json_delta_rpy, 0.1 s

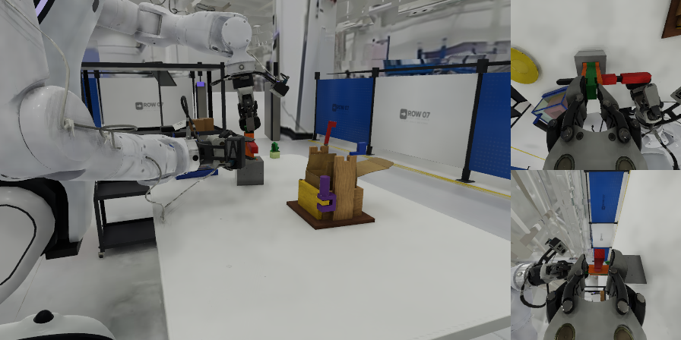R 433 33 119, 98 19 1, 1 0 -100, 42. L 470 137 157, 15 -9 -98, -23 -97 6, 15. Camera 161 -746 267, 33 91 -24, 94 -34 0

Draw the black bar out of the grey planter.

{"right": {"position": {"x": 0.6, "y": 2.7, "z": -0.1}}, "left": {"grip": 0.00}}
